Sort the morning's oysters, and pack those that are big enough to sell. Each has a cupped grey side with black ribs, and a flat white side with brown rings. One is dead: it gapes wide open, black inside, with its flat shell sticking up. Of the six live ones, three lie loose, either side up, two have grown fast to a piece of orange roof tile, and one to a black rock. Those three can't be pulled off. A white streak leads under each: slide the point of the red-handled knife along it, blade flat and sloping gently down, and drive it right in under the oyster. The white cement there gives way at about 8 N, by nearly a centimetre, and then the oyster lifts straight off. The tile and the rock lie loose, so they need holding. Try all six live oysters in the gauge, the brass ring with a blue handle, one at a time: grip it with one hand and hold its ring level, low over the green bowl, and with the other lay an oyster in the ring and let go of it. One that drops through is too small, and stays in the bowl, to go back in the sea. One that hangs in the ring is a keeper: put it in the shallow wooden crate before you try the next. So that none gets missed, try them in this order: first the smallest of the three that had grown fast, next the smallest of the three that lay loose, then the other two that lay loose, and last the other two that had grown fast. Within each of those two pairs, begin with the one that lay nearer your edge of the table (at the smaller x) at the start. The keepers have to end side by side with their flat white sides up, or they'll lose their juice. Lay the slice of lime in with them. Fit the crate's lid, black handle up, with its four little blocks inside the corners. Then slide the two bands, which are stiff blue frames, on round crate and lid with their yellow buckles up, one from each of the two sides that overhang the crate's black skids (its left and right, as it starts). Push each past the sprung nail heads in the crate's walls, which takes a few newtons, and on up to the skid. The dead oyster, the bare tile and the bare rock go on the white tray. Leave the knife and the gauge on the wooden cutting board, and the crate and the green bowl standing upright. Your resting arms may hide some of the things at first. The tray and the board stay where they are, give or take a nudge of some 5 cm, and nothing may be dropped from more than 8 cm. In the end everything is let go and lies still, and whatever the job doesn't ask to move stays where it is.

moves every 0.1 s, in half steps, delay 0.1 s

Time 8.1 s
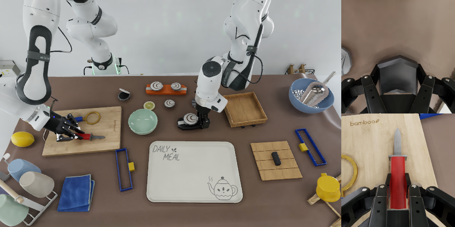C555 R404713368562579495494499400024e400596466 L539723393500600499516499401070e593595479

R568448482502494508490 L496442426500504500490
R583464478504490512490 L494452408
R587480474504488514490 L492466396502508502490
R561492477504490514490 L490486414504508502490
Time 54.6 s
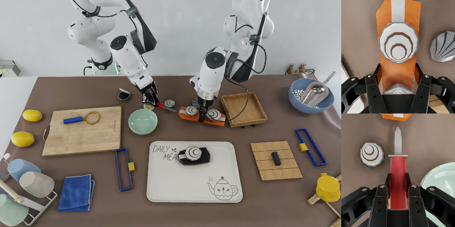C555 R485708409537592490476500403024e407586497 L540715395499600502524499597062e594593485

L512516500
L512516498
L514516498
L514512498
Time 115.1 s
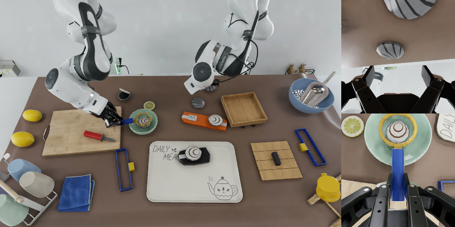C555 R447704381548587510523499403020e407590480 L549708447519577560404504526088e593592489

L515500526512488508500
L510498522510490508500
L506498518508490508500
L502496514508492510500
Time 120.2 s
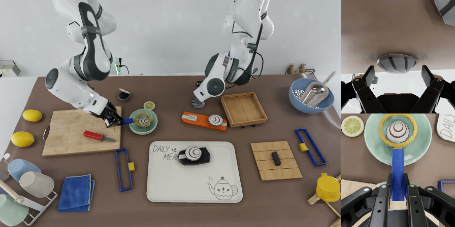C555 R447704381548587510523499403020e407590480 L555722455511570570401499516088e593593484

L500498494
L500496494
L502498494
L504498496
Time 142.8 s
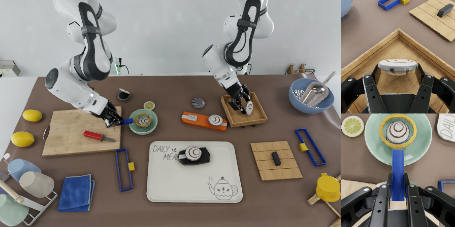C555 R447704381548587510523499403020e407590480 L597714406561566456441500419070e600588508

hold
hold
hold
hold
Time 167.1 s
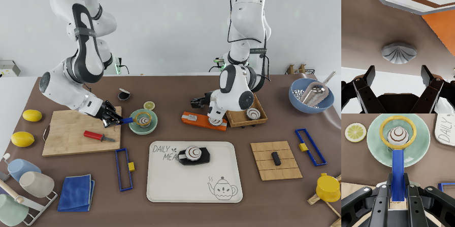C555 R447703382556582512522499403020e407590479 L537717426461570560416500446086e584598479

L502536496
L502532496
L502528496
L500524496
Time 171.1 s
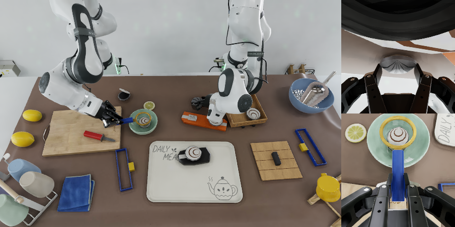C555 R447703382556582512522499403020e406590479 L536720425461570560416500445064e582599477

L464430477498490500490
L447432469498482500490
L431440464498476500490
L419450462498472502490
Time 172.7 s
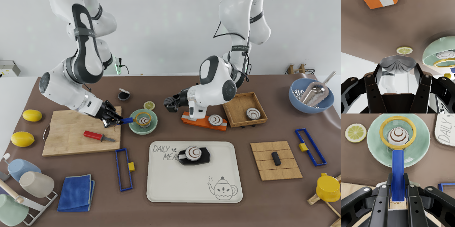C555 R447703382556582512522499403020e406590479 L497699405442570541444501417064e577600479

L427492450496480502490
L423492446496476500490
L413488442496474500490
L429494452496478500490
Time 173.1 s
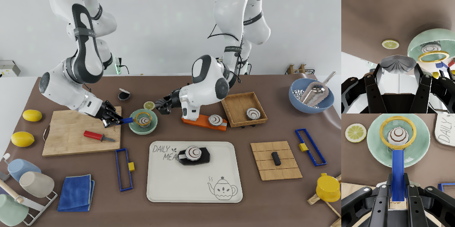C555 R447703382556582512522499403020e406590479 L489697401438570536451501413064e575602478

L425496452496476502490
L425500448496472502490
L433502451496472502490
L435508455496480502490
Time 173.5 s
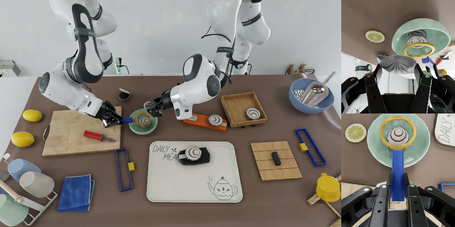C555 R447703382556582512522499403020e406590479 L479695396435571528461501408064e571604477

L443512459498486502490
L449516459498492502490
L461514463496494500490
L471520469496494502490
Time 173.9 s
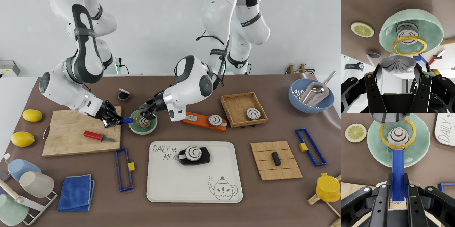C555 R447703382556582512522499403020e406590479 L471696392434571525466502406064e567607475

L479522476496494502490
L484524478496494502490
L488520480496496502490
L490518480496496504490
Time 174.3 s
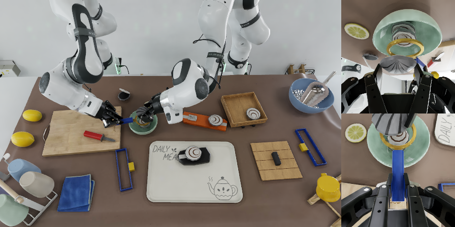C555 R447703382556582512522499403020e406590479 L470699391435571525466502406064e565609474

L490518480496496504490
L490516480496496504490
L492516480496496504490
L492516480494496506490
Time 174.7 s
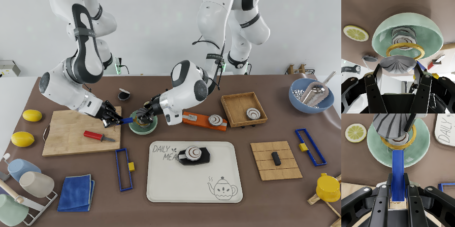C555 R447703382556582512522499403020e406590479 L469701391435572525467503406064e564610474

L492512480494496506490
L492508480494498506490
L494506482494498506490
L494504482494498506490
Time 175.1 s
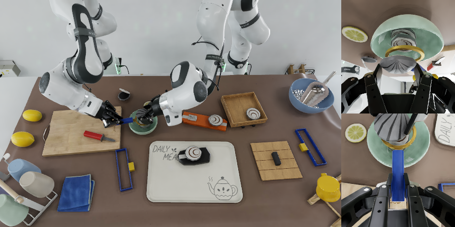C555 R447703382556582512522499403020e406590479 L469702391435571525467503406064e564611473

L494504482494498506490
L496506484496498504490
L498506490
L498502494
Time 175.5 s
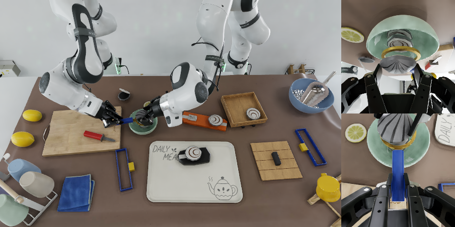C555 R447703382556582512522499403020e406590479 L469702389433571523468501405064e564611473

hold
hold
hold
hold
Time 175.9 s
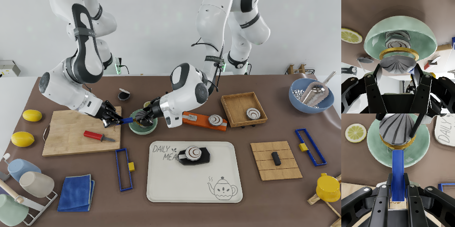C555 R447703382556582512522499403020e406590479 L468702389433570522468500405064e563611473

L500500502500500500520
L500502502500500500520
L500502502500500500520
L502502502500500500513
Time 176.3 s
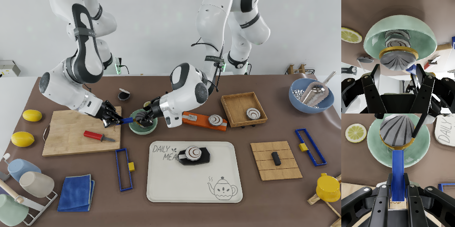C555 R447703382556582512522499403020e406590479 L468702389432570522468500405076e563611473

L502502500
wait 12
L500500502504500512500
L500500502508500522500
L504504504511502534500
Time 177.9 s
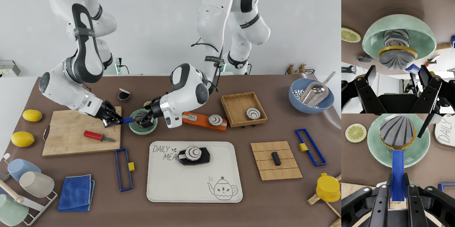C555 R447703382556582512522499403020e406590479 L467702388429567522469499405083e564612471

L508506508515504540500
L508504510517504544500
L506500510519504544500
L504498512517504542500
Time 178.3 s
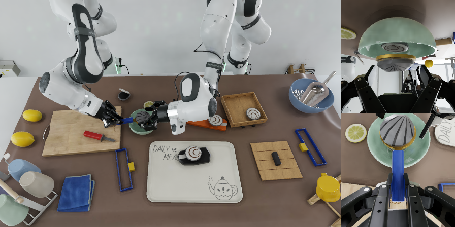C555 R447703382556582512522499403020e406590479 L468703387418551525469498405083e566614467

L502496512517504540500
L500494514513504530500
L498492514509504524500
L498490512506504514500
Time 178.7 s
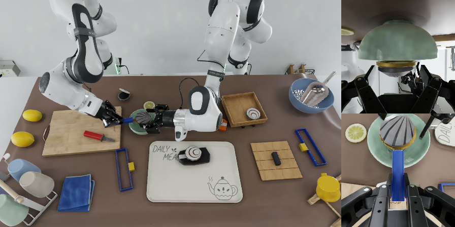C555 R447703382556582512522499403020e406590479 L469704387410533528470499405083e567617462

L496488512504504508500
L498488512504504504500
L498488512504504504500
L498488512504504504500
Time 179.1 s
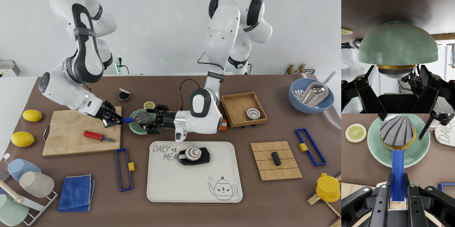C555 R447703382556582512522499403020e406590479 L468704388409529529469499405083e567618461

L500490508
L500494504
L502496502
hold
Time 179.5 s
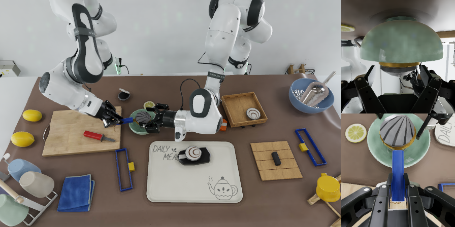C555 R447703382556582512522499403020e406590479 L468703389409527531468499405083e568618461

hold
hold
hold
L500498500500500498460
L500498500500500498460
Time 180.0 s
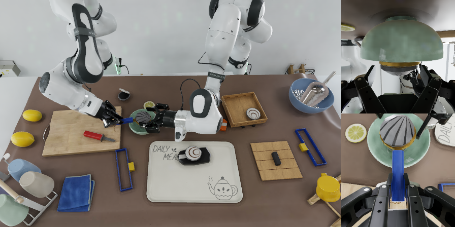C555 R447703382556582512522499403020e406590479 L468703389409527531468499405083e568618460

L500500500500500498460
L500500500500500498460
L500500500500500498460
L500500500500500498460
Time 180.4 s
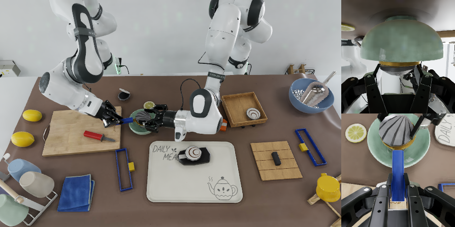C555 R447703382556582512522499403020e406590479 L468703389409527531468499405064e568618460

L500500500500500498460
hold
hold
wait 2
L502484500498500496490
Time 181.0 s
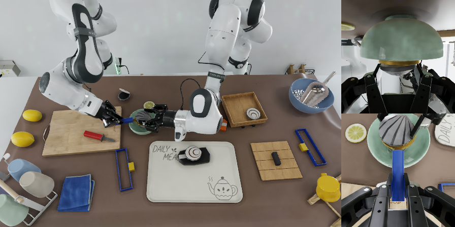C555 R447703382556582512522499403020e406590479 L468702389409527531468500405064e568618461

L504468502498500492490
L530458509494502482490
L554458515491504472490
L585470524481506452490
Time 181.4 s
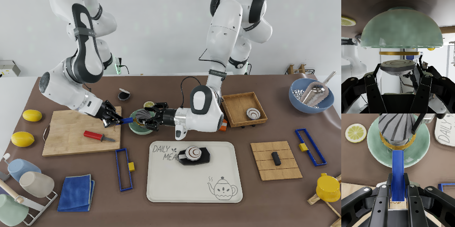C555 R447703382556582512522499403020e406590479 L470698389410531531467500406064e569615463

L609484532475508433490
L633494541470508425490
L645498549470508425490
L653506553470508429490
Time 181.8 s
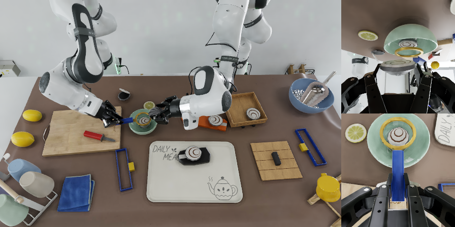C555 R447703382556582512522499403020e406590479 L485696390428563529462500407064e575605472

L659516556470510431490
L663520556469510433490
L661520558469510433490
L661518558467510435490
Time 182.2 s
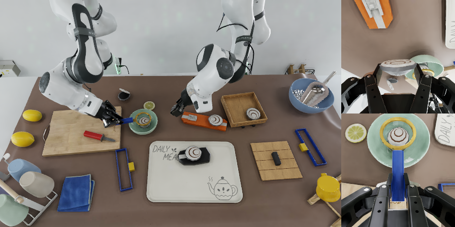C555 R447703382556582512522499403020e406590479 L512697396465592517457500410064e585595485

L659516558467512435490
L657516557465512437490
L657516557465512439490
L655516557465514441490
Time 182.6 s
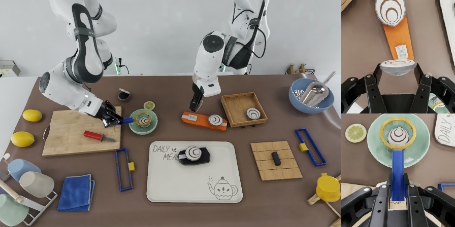C555 R447703382556582512522499403020e406590479 L534699400499600501453501412064e596590493

L653516557465514441490
L653516557463514439490
L659514556463512437490
L653512549461512435490
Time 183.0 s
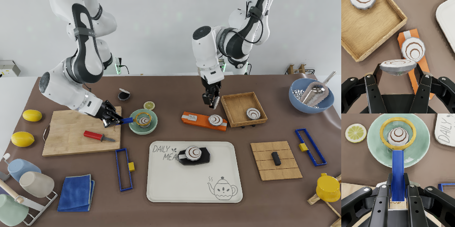C555 R447703382556582512522499403020e406590479 L559701406534591477447499415064e607588502

L645512545461512435490e525498551
L627516539467510445490e513498540
L613520533473508455490
L593530524483504472490
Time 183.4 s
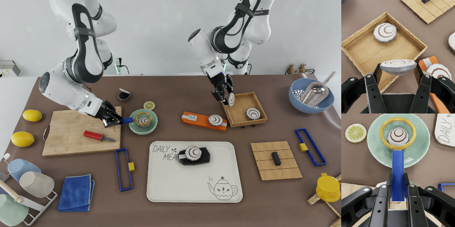C555 R447703382556582512522499403020e406590479 L575703411554574460443498418064e610588507

L578536518492502482490
L556538511498502490490
L536538505500502494490
L522536500
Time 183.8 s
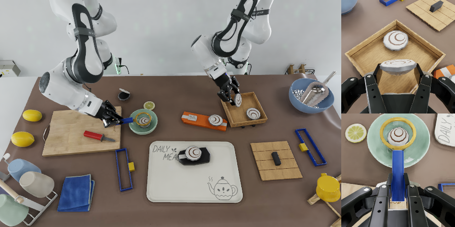C555 R447703382556582512522499403020e406590479 L584709414560567456442499419064e610588507

L516536498
L514532496
L514530494
L514522494
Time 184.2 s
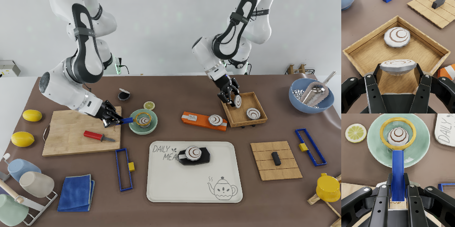C555 R447703382556582512522499403020e406590479 L585712414560567455441498419064e609588506

L514516494
L514512494
L514510492
L514510492
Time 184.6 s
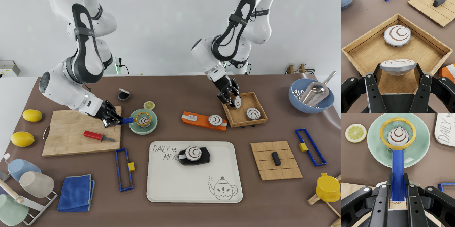C555 R447703382556582512522499403020e406590479 L585713414560566455441498419064e607588505

L512510494
L510508496
L504504498
hold
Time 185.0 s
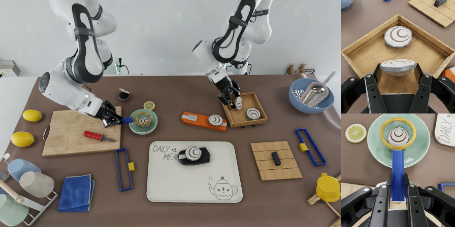C555 R447703382556582512522499403020e406590479 L586715414561566456441500419064e607588504

hold
L498496498
L498496498
L498496498
L498496498
L498496498
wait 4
L500500502500500500514
